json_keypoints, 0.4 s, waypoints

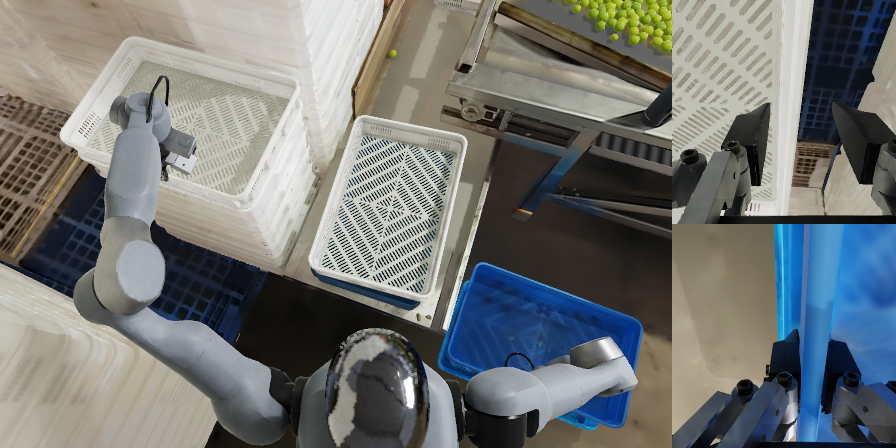R 67 -521 -171, -3 -12 -99, 93 -37 2, 11. L 543 526 568, 12 27 -95, -96 28 -4, 43. Camera 4 0 1534, 38 9 -92, 3 -100 -8
{"right": {"points": [70.6, -506.1, -51.5, 52.7, -515.1, -170.8, 81.0, -526.4, -170.3]}, "left": {"points": [529.4, 493.5, 683.1, 513.2, 534.9, 567.2, 573.6, 517.5, 569.7]}}

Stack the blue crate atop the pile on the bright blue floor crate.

{"right": {"points": [56.1, -496.1, -86.6, 41.9, -508.9, -205.5, 60.5, -516.2, -205.3]}, "left": {"points": [530.3, 494.7, 683.4, 512.5, 535.2, 567.4, 574.0, 517.3, 569.4]}}
